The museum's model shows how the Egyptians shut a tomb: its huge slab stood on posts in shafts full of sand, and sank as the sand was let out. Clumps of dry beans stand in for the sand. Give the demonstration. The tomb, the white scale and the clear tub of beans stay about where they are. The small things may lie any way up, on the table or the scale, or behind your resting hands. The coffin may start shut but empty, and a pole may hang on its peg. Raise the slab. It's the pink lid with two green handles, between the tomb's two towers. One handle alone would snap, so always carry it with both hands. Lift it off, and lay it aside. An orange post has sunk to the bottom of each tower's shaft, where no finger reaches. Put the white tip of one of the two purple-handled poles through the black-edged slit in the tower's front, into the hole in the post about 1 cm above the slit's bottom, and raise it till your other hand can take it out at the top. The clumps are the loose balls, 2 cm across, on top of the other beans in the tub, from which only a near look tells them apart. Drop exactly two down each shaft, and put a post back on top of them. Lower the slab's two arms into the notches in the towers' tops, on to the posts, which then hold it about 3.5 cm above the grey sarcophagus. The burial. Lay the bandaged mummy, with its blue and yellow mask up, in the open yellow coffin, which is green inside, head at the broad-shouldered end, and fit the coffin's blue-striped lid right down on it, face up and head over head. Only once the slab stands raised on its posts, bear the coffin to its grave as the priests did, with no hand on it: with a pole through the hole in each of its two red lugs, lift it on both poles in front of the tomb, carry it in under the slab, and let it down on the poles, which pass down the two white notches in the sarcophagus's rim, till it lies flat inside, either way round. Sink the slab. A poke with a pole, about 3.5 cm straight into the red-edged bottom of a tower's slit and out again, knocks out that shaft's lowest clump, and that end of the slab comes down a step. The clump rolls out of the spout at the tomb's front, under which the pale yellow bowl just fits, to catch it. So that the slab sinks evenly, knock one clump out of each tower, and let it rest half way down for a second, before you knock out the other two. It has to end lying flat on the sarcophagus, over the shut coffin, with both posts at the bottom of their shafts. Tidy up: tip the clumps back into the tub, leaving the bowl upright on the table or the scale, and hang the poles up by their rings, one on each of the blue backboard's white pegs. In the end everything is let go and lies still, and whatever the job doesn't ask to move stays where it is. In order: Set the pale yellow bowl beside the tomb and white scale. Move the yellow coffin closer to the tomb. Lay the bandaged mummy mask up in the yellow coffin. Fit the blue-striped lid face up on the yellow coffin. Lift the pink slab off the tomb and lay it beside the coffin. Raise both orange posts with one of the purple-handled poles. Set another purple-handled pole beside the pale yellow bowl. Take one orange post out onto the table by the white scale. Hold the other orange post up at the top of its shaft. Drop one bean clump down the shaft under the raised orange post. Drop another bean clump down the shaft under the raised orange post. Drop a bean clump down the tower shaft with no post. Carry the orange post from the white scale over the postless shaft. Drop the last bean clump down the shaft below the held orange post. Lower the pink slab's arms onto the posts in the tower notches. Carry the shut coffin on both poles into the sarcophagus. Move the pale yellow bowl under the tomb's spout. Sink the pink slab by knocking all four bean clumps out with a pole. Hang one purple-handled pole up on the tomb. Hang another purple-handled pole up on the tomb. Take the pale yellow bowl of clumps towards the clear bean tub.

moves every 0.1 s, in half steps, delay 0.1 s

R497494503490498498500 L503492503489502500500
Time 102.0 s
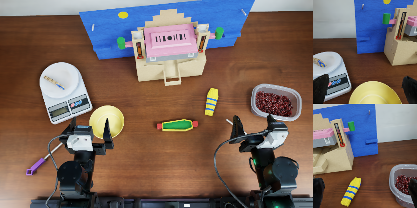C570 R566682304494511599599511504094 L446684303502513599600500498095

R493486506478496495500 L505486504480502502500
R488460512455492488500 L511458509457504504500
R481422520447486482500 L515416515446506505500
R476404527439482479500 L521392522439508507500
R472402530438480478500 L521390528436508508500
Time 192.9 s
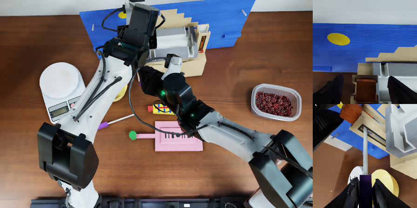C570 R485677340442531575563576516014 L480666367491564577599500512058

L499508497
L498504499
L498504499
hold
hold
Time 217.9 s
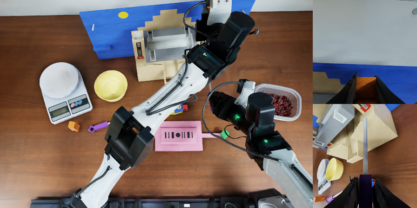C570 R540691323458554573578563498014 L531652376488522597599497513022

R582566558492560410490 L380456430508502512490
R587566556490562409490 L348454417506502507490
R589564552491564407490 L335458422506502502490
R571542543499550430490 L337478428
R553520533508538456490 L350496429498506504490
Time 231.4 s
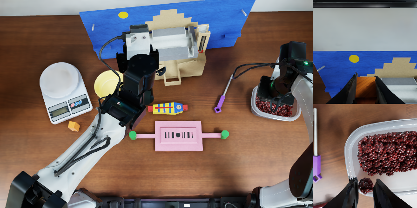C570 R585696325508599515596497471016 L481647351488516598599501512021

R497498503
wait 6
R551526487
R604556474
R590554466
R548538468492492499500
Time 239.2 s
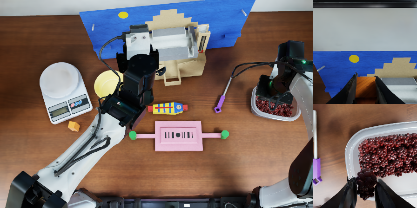C570 R584697326508599515596497471019 L481647351488516598599501512021

R499490502
R499490502
R500492500
R500492500
R500494500
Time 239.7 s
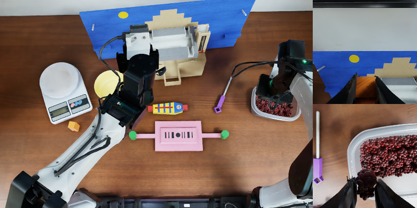C570 R584696326508598516596497471019 L481647351488516598599501512021

hold
hold
hold
R547502481488500502500
R594502461478500506500
R592526471482500506500
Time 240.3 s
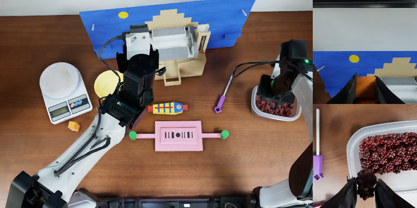C570 R586694324507599513596497471019 L481647351488516598599501512021

R562558487488498504500
R519582491488494504500
R503594488490496504500
R500588478487498505500
R499574476485500505500
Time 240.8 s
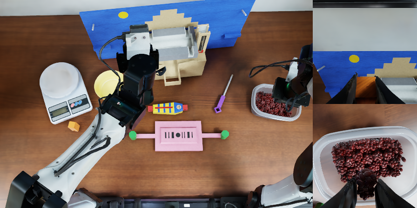C570 R596701323507599511596496472019 L481647351488516598599501512021

R500556478487500505500
R501546481490502504500
R500542480490502504500
R500540480490502504500
R501538481490502504500
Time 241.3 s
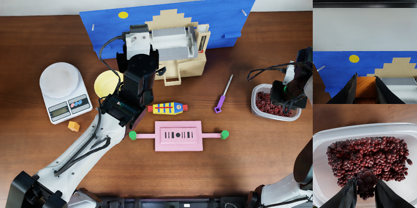C570 R596703323507599510596496472019 L481647351488516598599501512021

R501538481490502504500
R501532483490502504500
R503518488495502502500
R502506494
R503502499
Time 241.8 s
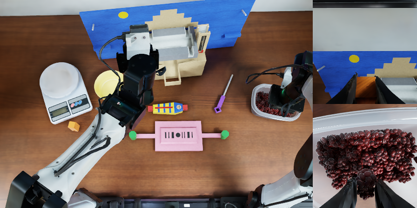C570 R596708321505600506596497471019 L481647351488516598599501512021

hold
hold
R500500500500500500514
R500498500500500500512
R500498500500500500507
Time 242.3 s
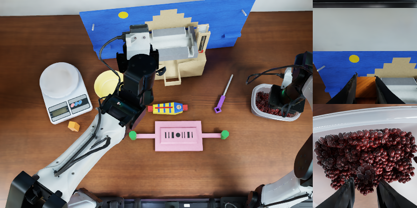C570 R596708321505600506596497471030 L481647351488516598599501512021

hold
hold
hold
R500490500
R500480500
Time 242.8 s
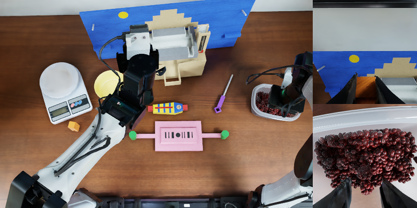C570 R596708321505600506596497471030 L481647351488516598599501512021

R501456503
R501430507
R490418524512500496485
R476418531518500494485
R441436538525500493492
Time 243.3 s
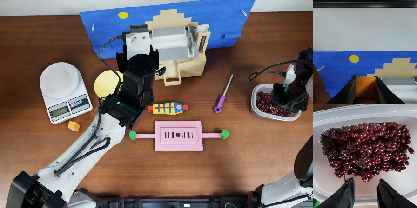C570 R595701320504600503596497472016 L481647351488516598599501512021

R408452548530500491500
R427466534523504492500
R462482508510508496500
R494488498506512496500
R503486499504508495500
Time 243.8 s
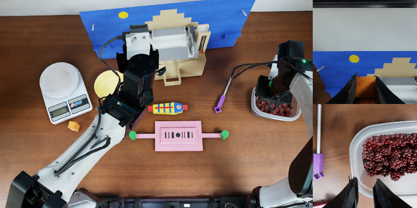C570 R583698325505599513597499474016 L481647351488516598599501512021

R503484499504506495500
R502484501507506494500
R502484501506504496500
R503490499
hold
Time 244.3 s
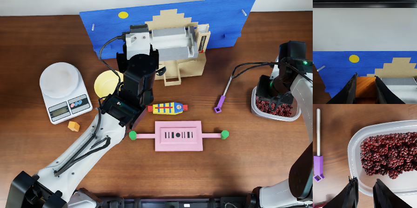C570 R584696325507599516596498471016 L481647351488516598599501512021

hold
hold
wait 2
R525516493
R551530487
R572540478
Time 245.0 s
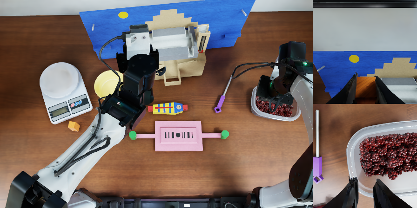C570 R585697325508598516595497470016 L481647351488516598599501512021

R583542474
R553528483497494501500
R522518490497492503500
R503512499498490504500
R500512500498494504500
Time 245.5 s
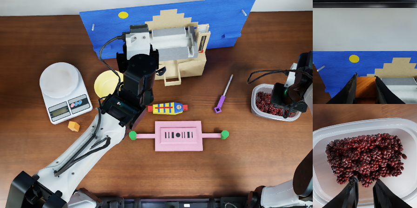C570 R597702321510598516595495469016 L481647351488516598599501512021

R500510500498494506500
R501510498498496506500
R501508498
R500508500
R500508500
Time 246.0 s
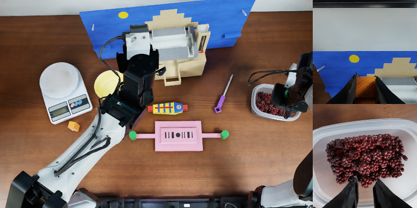C570 R597702321509598516596496471016 L481647351488516598599501512021

R500506500
hold
hold
hold
R500510500488500502500
R499522497478500506500
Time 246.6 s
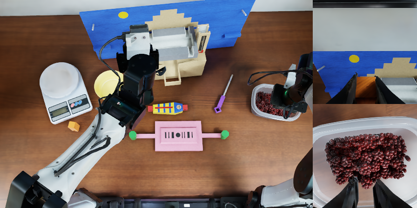C570 R597703321507599515596497471016 L481647351488516598599501512021

R501522503482500506500
R504512512
R505496515
R504490512
R504488512
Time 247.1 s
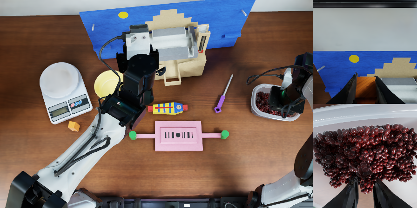C570 R596709320504600504596497472016 L481647351488516598599501512021

R504488512
R504488512
R504488512
R502490510
R500496504
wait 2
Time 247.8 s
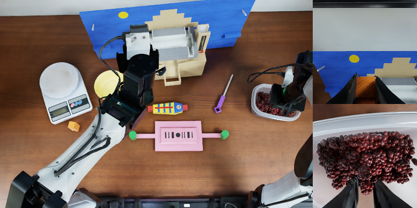C570 R597707321505600506596497472016 L481647351488516598599501512021

R500502500498500499513
R500504500500500500513
R499512502501500498506
R500518500
R499526497
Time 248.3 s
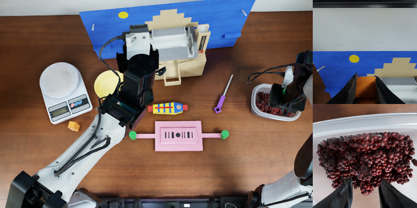C570 R597707322505600507596497472028 L481647351488516598599501512021

R497530492
R496534488
R494536482493500501500
R494536482493500501500
R494534482493500501500
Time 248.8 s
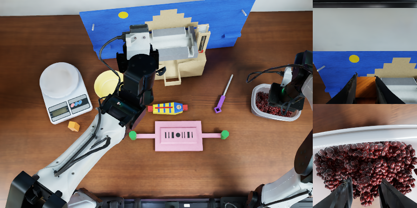C570 R597710324505600508596497472028 L481647351488516598599501512021

R494528482493500501500
R494526482494500500500
R494522482
R494520482
R494520482
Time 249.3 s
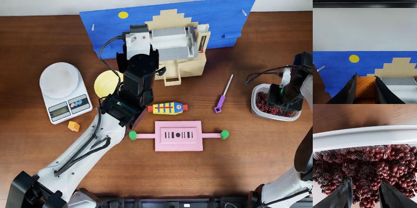C570 R597712324505600508596497472028 L481647351488516598599501512021

R494518482
R495514487496500500485
R496510490497500501485
R498508490497502501493
R499506493497500501494
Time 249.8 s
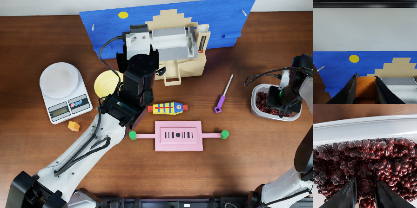C570 R597714323505600507596497472020 L481647351488516598599501512021

R499504493497500501494
R499504493497500501494
R501496503500500500504
R503486514505500498500
R505464515503500499500
R505440515500502500500
R506414516
R508398523508502497500
R494402526515500495500
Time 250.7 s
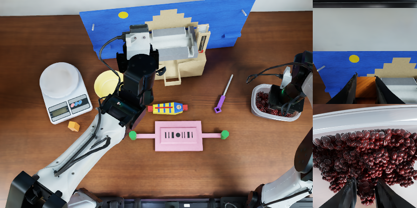C570 R596709320503600500596498472019 L481647351488516598599501512021

R479402535523500492500
R453418541530502491500
R435432547532502490500
R443448537528504490500
R460464522522508494500
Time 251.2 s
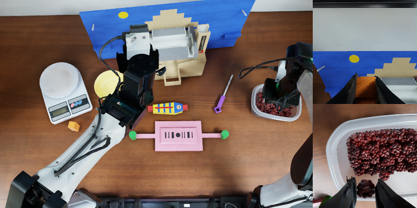C570 R586699324505599509597497475019 L481647351488516598599501512021

R486470514515508495500
R499468513513508495500
R503466514513506495500
R502466516513504495500
R502466516514502497500
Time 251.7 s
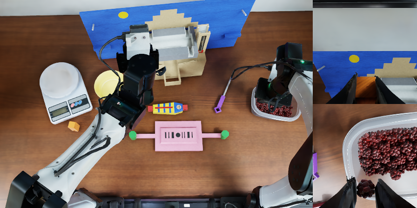C570 R584700324506599509596497472019 L481647351488516598599501512021

R502466516514502497500
R501470513512500496500
R502480510508500497500
R501490509
R501494507
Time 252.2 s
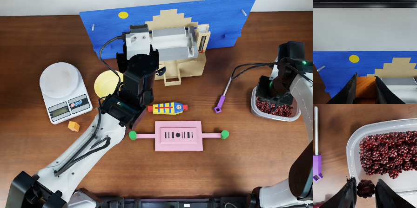C570 R584696325508599514596497471019 L481647351488516598599501512021

R501494507
R501494507
R501494507
R500494506
R500496504
hold
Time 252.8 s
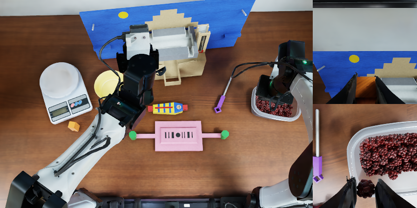C570 R584696325508599515596497471019 L481647351488516598599501512021

hold
R474468521512494498500
R447438543524486499500
R418410567536480498500
R407400578542478498500
R399404581545478497500
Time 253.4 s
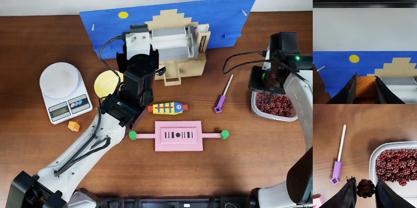C570 R572684336507594534598499482019 L481647351488516598599501512021

R400414578541480495500
R400418578539480495500
R401420582539480495500
R401434586537480494500
R400454588534480492500
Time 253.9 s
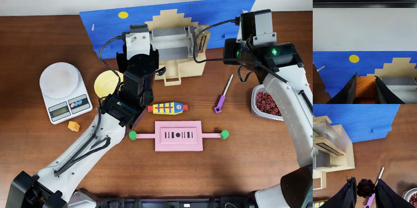C570 R548661354498575566600502500019 L481647351488516598599501512021

R412486580525482491500
R424504577520484489500
R457540560509490489500
R484568550500494489500
R499574532493498491500
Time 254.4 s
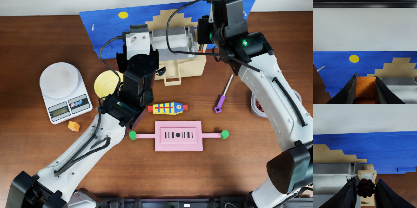C570 R534656368492561579600501509019 L481647351488516598599501512021

R504576521489498489500
R506568511489498491500
R508560506489498491500
R508556501489500491500
R508556501488500493500
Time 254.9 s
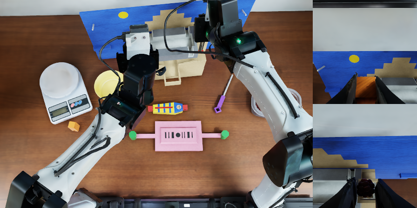C570 R533659372492560579599499510019 L481647351488516598599501512021

R508556501488500493500
R508556501488500493500
R504552500490498494500
R504536500493498495500
R504516500
R504500502
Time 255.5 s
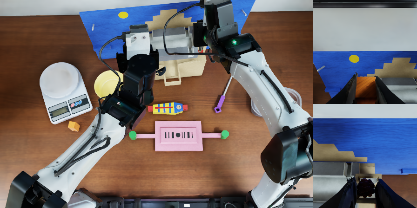C570 R533666371494565576599497511019 L481647351488516598599501512021

R504498502
R504498502
R504498502
hold
hold
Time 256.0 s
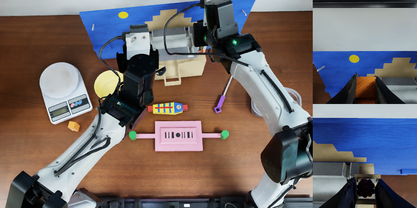C570 R533666372494564576599496511019 L481647351488516598599501512021

hold
hold
R499498497500500500514
R501498498500500500511
R500498500500500500506
hold
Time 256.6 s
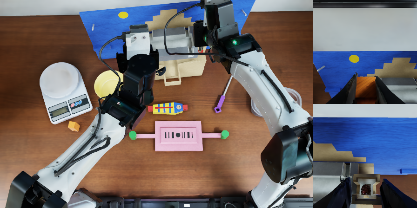C570 R533666372494564576599496511031 L481647351488516598599501512021

hold
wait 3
R499484491
R501472483504500502500
R504444465510500502500
R507416447514500502500
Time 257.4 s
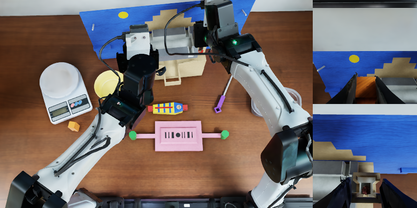C570 R534667371494565576599496511031 L481647351488516598599501512021

R540440430503508503485
R572482422490514504485
R595542418474520504493
R609574420465524507500
R608580419463522511500
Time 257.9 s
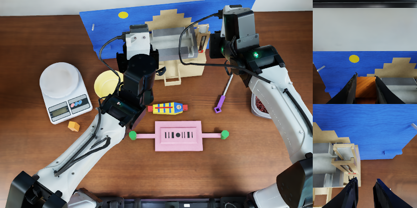C570 R547665357500571571600495504016 L481647351488516598599501512021

R600572421467522512500
R599566420469520513500
R595566418467520512500
R595570418465520511500
R594572420466518509500
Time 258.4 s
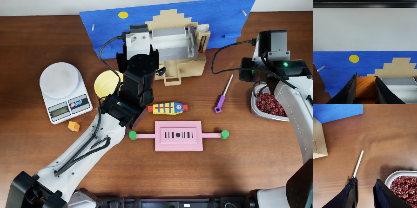C570 R572684340508588546599498486016 L481647351488516598599501512021

R596574421466516508500
R596578421464514509500
R584576429465510507500
R571576439466508508500
R536550461478500506500
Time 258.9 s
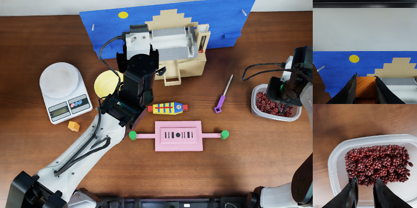C570 R594698325511597523595496470016 L481647351488516598599501512021

R511526479490498504500
R493510491496494505500
R490508492496496505500
R492506494
R492506494
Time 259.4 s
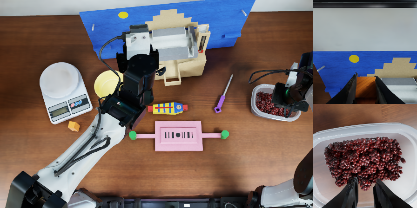C570 R598702322510598517595496470016 L481647351488516598599501512021

R493506495
R495504496
R497504497
R497504497
hold
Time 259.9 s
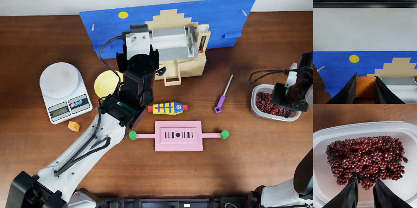C570 R597702322508598516596497471016 L481647351488516598599501512021

hold
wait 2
R500510504496500500500
R503520508490500502500
R505534515485500505500
R508532527488500504500
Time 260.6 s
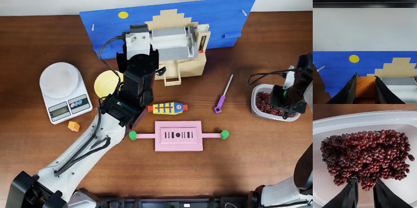C570 R596707320506599510596497471016 L481647351488516598599501512021

R510518532
R510506528
R509492525508500497500
R507488525508500497500
R507486525508500497500
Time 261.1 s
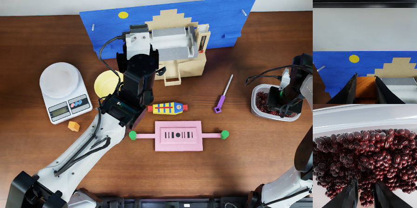C570 R597713320503600502596497471016 L481647351488516598599501512021

R507486525508500497500
R507486525508500497500
R507486525508500497500
R507488520508500497500
R505492515505500498500
R501496507
R502496505
